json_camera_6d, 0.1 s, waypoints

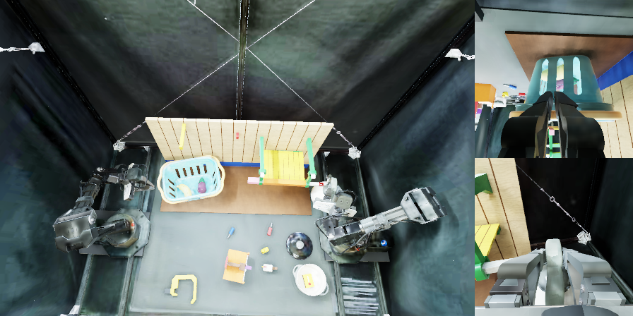R 383 117 1083, 24 -75 62, 97 24 -8, 23. L -368 125 1171, 74 28 61, -3 -90 44, 0. Camera 1228, 2 -44 -90
{"right": {"position": [0.383, 0.117, 1.083], "rotation": [0.088, -0.615, -0.784, 0.966, 0.244, -0.083], "gripper": 0.023}, "left": {"position": [-0.368, 0.125, 1.171], "rotation": [-0.671, 0.345, 0.656, -0.029, -0.896, 0.442], "gripper": 0.000}}

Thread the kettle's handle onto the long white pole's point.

{"right": {"position": [0.366, 0.117, 1.083], "rotation": [0.088, -0.610, -0.788, 0.981, 0.189, -0.037], "gripper": 0.000}, "left": {"position": [-0.368, 0.125, 1.170], "rotation": [-0.670, 0.345, 0.657, -0.026, -0.896, 0.444], "gripper": 0.000}}
